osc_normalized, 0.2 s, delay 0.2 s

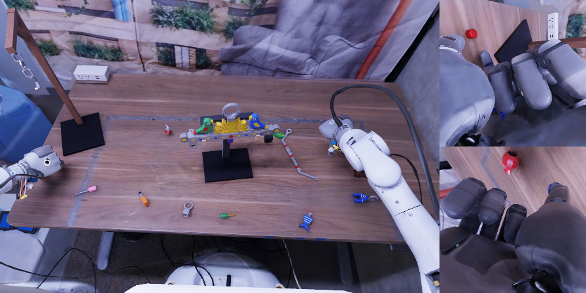R 617 -333 103, 15 -42 -89, -99 -5 -15, 53, tips -56 -133 242, -51 -195 241, -19 -135 143, 4 -133 146, 21 -137 140. L 510 646 30, 49 67 -56, 81 -59 2, 29, tips -81 147 216, -80 184 217, -35 141 113, -14 141 110, 7 145 107. Camera 30 10 881, 58 4 -81, 6 -100 0

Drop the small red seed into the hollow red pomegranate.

[0.080, -0.106, -0.030, 0.057, 0.075, -0.119, -0.17, 0.000, 0.000, 0.000, 0.000, 0.000, 0.000, 0.000, 0.000, 0.000, 0.000, 0.000, 0.000, 0.000, 0.000, 0.000, 0.000, 0.000, 0.000, 0.000, 0.000, 0.000, 0.34, 0.000, 0.000, 0.000, 0.000, 0.000, 0.000, 0.000, 0.000, 0.000, 0.000, 0.000, 0.000, 0.000, 0.000, 0.000]
